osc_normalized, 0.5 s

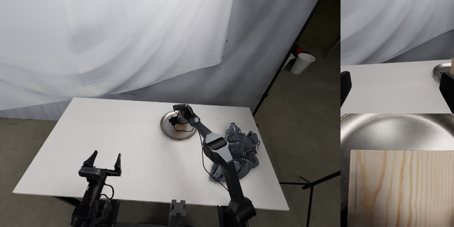R 522 -56 59, 39 7 -92, 18 -98 1, 80. L 186 287 232, 100 -6 1, -6 -100 -6, 100. Camera -116 18 894, 65 0 -76, 3 -100 3

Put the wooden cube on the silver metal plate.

[-0.001, 0.001, -0.053, 0.000, 0.000, 0.000, 0.22, 0.000, 0.000, 0.000, 0.000, 0.000, 0.000, -1.00]
